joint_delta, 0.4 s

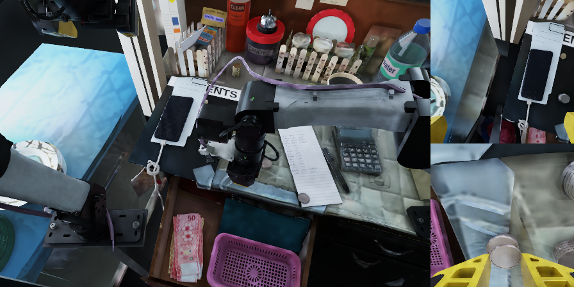R joints 76 145 131 -77 0 7, 118 68 24, -1 -3 -100, 94 -35 1, 24. L joints -15 77 97 -84 -8 -14, 271 351 304, 45 2 -89, 2 -100 -1, 94. Camera -178 151 598, 56 -2 -83, -2 -100 1

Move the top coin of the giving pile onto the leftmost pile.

R502496500502501498498
